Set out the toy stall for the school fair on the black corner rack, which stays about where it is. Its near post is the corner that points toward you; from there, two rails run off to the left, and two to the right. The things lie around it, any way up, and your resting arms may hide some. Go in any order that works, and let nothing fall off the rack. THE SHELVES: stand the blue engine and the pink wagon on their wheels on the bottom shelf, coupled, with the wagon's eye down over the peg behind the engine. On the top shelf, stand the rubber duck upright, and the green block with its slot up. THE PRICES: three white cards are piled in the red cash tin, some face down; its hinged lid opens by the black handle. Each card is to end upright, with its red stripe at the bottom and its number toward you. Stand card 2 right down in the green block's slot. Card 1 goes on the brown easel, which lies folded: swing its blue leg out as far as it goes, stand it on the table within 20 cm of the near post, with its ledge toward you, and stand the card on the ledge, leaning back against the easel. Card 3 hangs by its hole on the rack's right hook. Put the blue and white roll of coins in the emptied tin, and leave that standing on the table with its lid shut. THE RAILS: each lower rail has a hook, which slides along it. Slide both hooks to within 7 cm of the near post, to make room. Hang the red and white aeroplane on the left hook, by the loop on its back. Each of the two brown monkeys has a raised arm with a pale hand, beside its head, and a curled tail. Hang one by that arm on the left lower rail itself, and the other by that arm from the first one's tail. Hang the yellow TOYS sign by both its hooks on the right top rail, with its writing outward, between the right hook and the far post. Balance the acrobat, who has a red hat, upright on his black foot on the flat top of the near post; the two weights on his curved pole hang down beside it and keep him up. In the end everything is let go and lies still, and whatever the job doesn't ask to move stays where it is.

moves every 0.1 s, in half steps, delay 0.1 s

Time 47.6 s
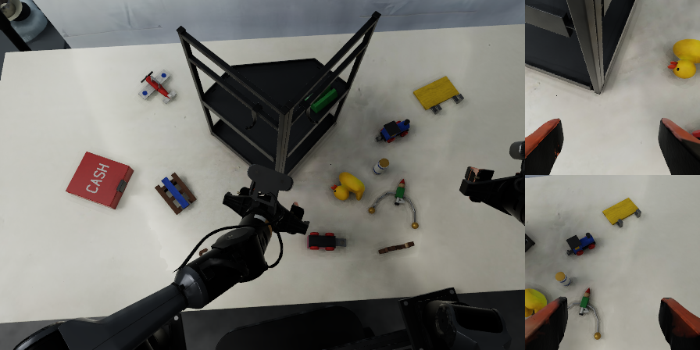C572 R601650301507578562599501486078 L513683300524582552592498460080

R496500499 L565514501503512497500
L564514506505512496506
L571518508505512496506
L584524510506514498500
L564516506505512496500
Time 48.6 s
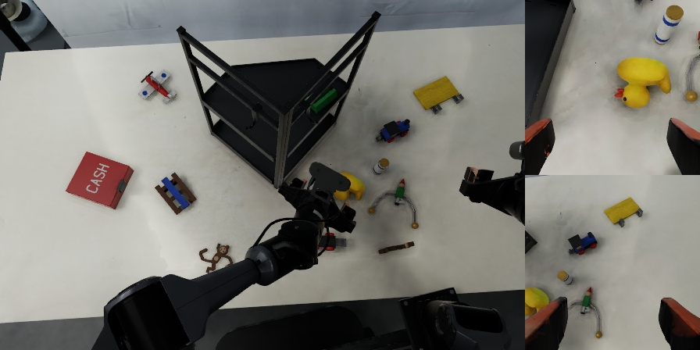C572 R601649300507579561599502487078 L540694305532579552584501446092

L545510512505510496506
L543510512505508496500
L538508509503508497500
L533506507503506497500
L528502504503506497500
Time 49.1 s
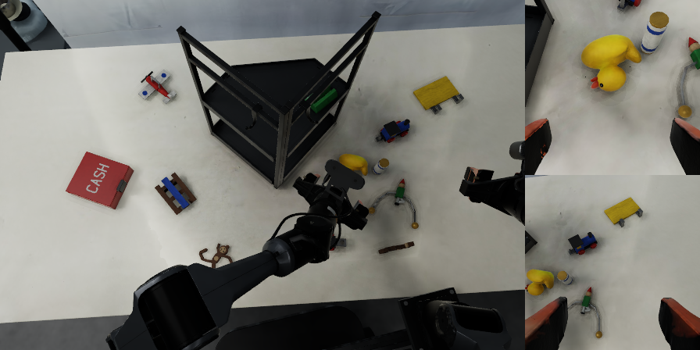C572 R601649300507579561599502487078 L547698308535578552582502442098

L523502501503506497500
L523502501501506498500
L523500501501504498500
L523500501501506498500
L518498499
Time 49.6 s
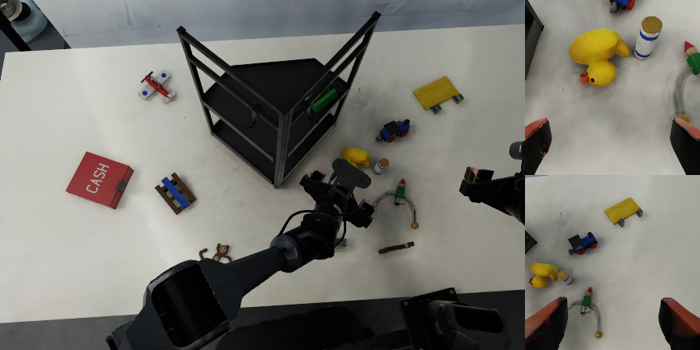C572 R601649300507579561599502487078 L550699310536577553580502441098

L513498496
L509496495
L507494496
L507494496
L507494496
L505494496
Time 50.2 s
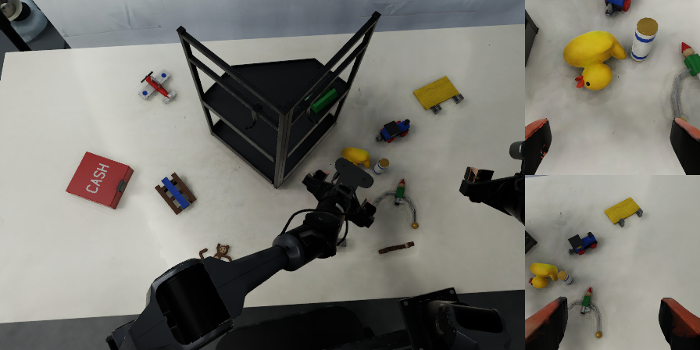C572 R601649300507579561599502487078 L551700310537577552580502440098

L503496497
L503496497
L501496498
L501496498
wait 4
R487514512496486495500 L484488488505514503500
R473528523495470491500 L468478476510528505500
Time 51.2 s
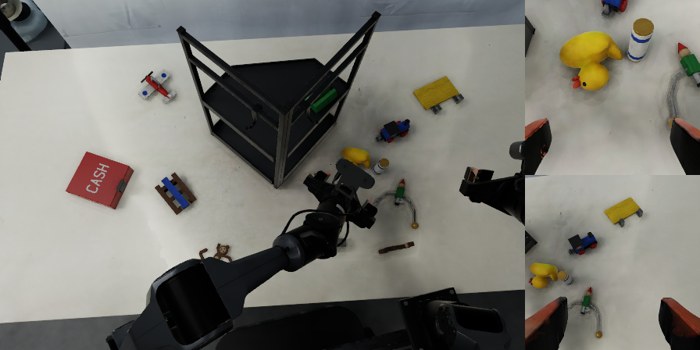C572 R601649300506579561599501488078 L551699309539577551579502438098

R461538530494458487500 L454474466513540509500
R457546536492454488500 L448476465516546510500
R457550536492454488500 L443480469518546511500
R456550534492454488500 L443480469520546511500
R456550534494452487500 L443482469519546509500
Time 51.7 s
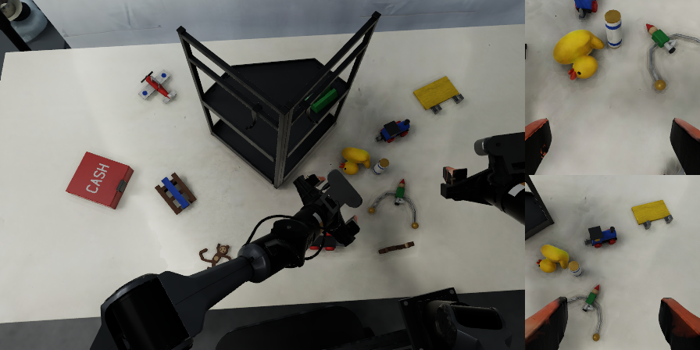C572 R593657307495582557598493518078 L543692300550574545556512418098

R455552532494452487500 L442484467521544508500
R455554532497452489500 L442486467523544508500
R455554530497452489500 L443488469523544506500
R455554530497454489505 L445492469525542505500
R456556528497454489505 L444492467526542505500
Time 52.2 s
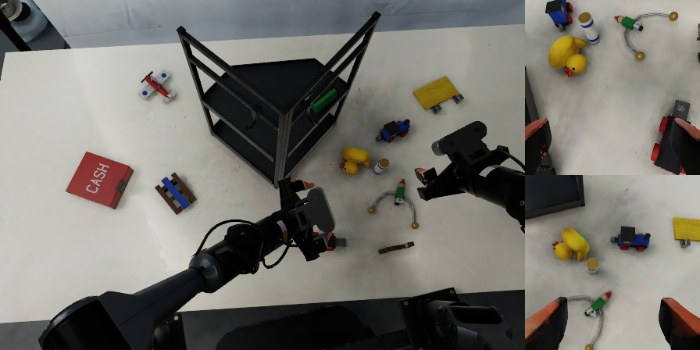C572 R584668313484586549586487550080 L532688293561569538527526407098

R456556528497454489500 L444494467528542504500
R456556528498452488500 L446496466526540503500
R456558526498452488500 L448498465528540502500
R458556527500454487500 L449500461528540504500
R458554527503454489500 L448500459530540503500
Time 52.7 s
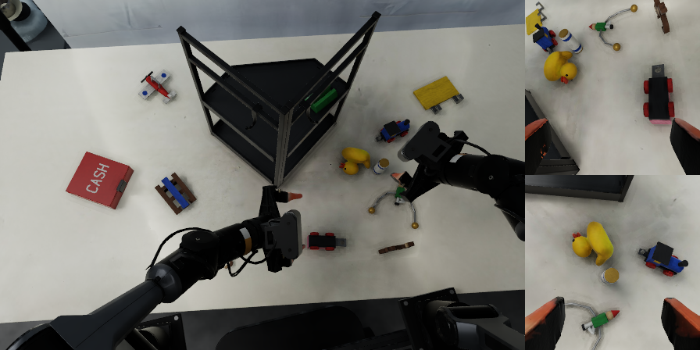C572 R576680318476589539563483576082 L521686286571563531500545411098

R456554528503454489500 L450502459530538502500
R456556528503452489500 L451504456530538502500
R456556528503454489500 L453504454530538502500
R457558525503454489500 L454506451532538501500
R461556522503456491500 L458506452530536502500
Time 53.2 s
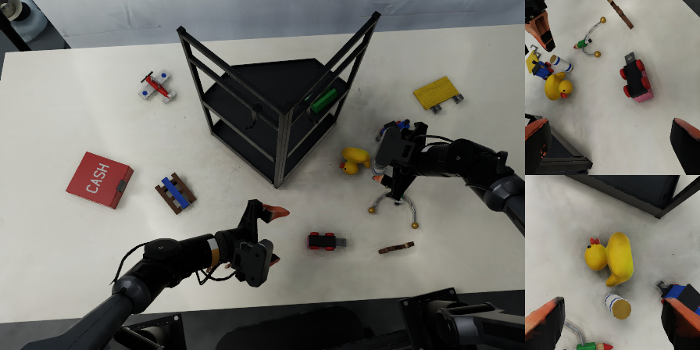C572 R567692323472591530533480592082 L511685278578557525477563426098

R471540515502468493500 L470506463521526502500
R484520509503482497500 L473506464519524501500
R493506504502494499500 L473508464516522499500
R497502503 L473508464516522499500
L483506472510514499500
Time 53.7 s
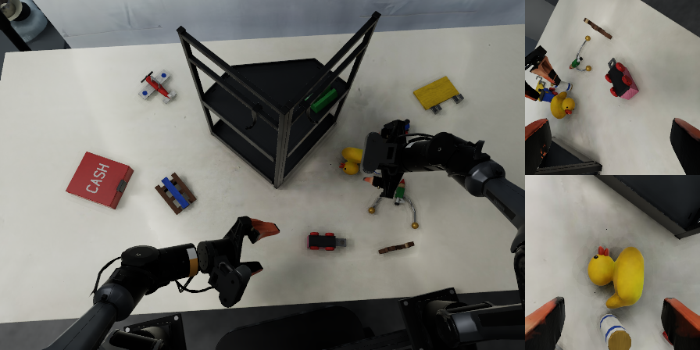C572 R564697324470592527520478596082 L505685271583553519465574443098

L486506475508512500500
L487506477506510500500
L485506477506510500500
L486506475506510500500
L486506475506510498500
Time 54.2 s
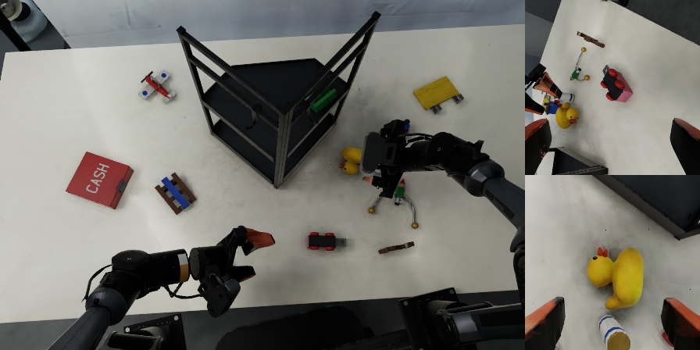C572 R564697325470591527520478596082 L503685268584551517461579452098

L487506477506510498500
L490506480502508499500
L493506485
L497506489
L497506490
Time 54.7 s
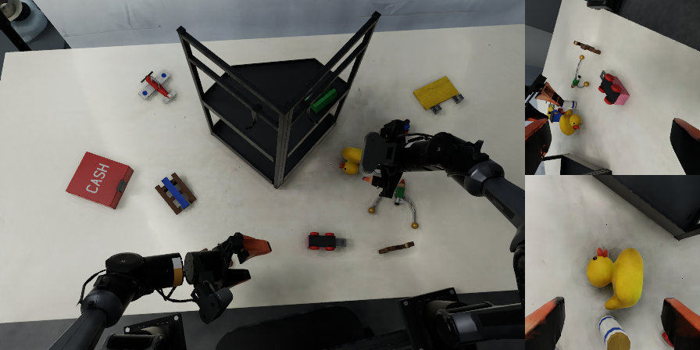C572 R564697325470591527520478596082 L501685266585551514459581458098

L498506492
L498506492
L500504494
L500504494
L499502498
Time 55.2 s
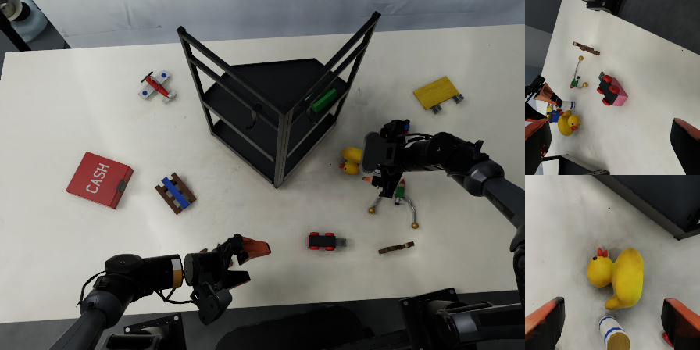C572 R564697325470591527520478596082 L501685265585551514459581457098

hold
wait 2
R492508502502504493500
R485518507502508485500
R481524508502512480500
R486524508502512479500
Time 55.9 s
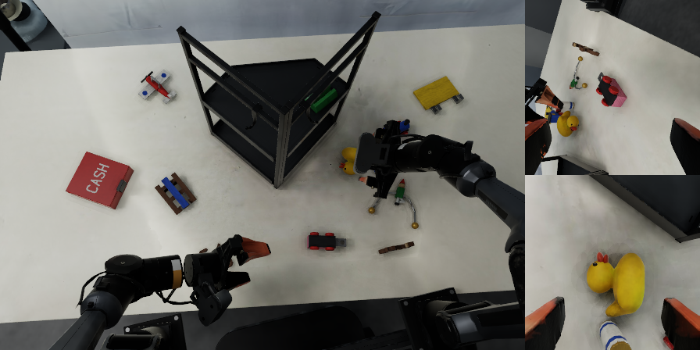C572 R561700325476593528521477595082 L501685265585551514459580457098

R488526514502512480500
R489528518504510484500
R494520514505506490500
R496518514505504494500
R498518513
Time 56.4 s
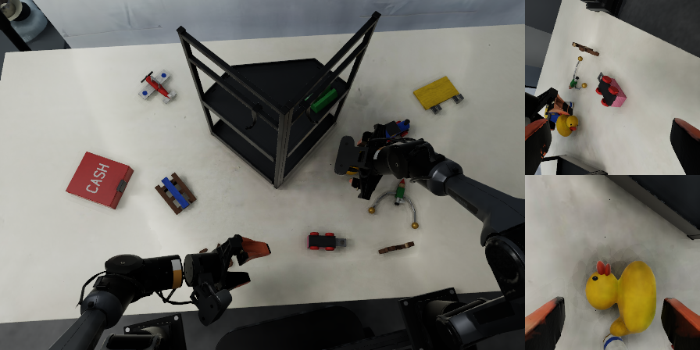C572 R558705326487594530524474593082 L501685265585551514459580456098

R498520513
R498518513
R499510511
R500508513
R499508511
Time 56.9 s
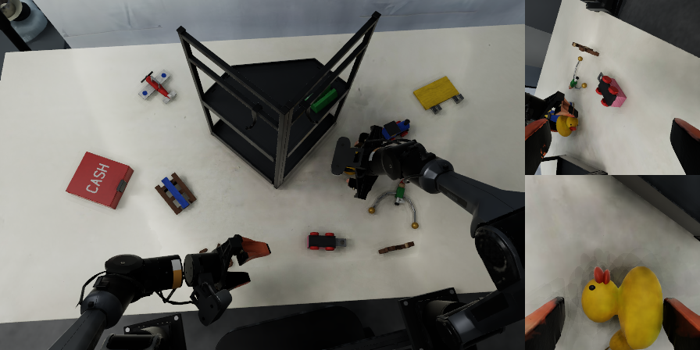C572 R558709328488595530525474593082 L501685265585551514459580456098

R500512513
R499510511
R498504509
R500500506
R500496506
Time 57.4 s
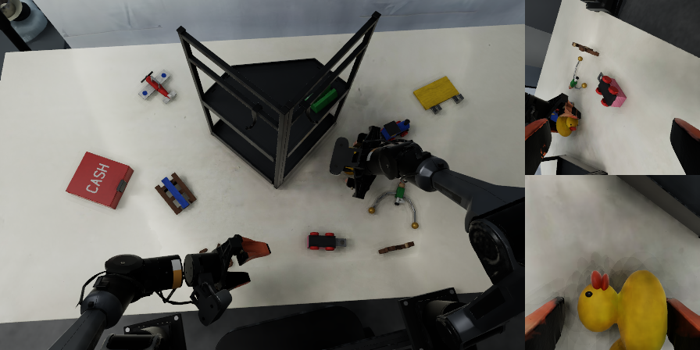C572 R558712328488595530525473593082 L501685265585551514459580456098

R500496506
R500496506
R500496506
R501498504
hold
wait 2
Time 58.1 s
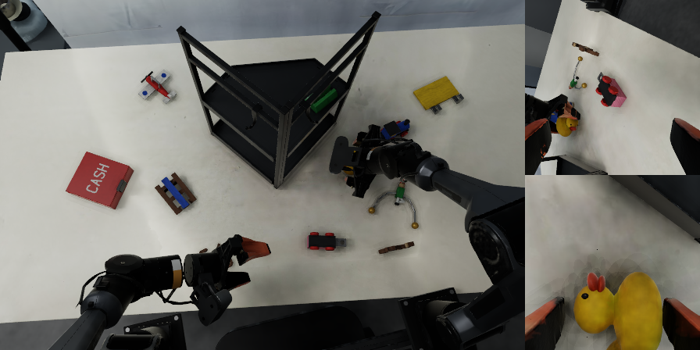C572 R558711329488594531524473593082 L501685265585551514459580456098

hold
R500500500500500500471
R500500500500500500471
R500500500500500500484
R499502498498500501491
